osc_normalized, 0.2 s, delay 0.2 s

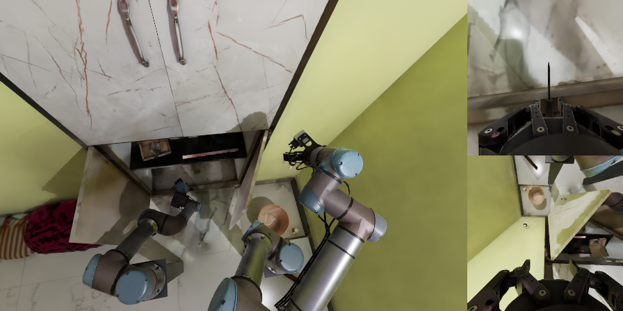R 380 -366 613, 49 1 -87, -2 100 0, 87. L 604 176 -562, 17 -2 -99, 12 99 0, 42. Camera 75 6 1399, 38 -14 -92, -16 -98 9

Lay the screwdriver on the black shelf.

[0.000, 0.000, 0.000, 0.000, 0.000, 0.000, -1.00, -0.002, 0.005, -0.003, 0.000, 0.000, 0.000, 0.05]
